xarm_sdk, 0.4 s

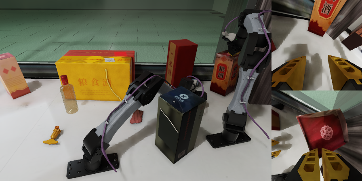R 343 -518 278, 37 -23 -90, 9 -96 28, 5. L 279 -321 56, 28 -90 -32, -78 -41 47, 51. Camera -433 238 619, 82 -19 -54, -22 -97 0
right.set_servo_cartesian([342.9, -518.0, 277.8, 163.0, -19.2, 11.3])
right.set_gripper_position(48)
left.set_servo_cartesian([279.1, -320.8, 56.2, 124.4, -55.1, -11.9])
left.set_gripper_position(463)

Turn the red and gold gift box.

right.set_servo_cartesian([339.1, -501.4, 256.0, 170.0, -17.6, 3.4])
right.set_gripper_position(42)
left.set_servo_cartesian([279.1, -320.8, 56.2, 124.5, -55.1, -12.0])
left.set_gripper_position(458)
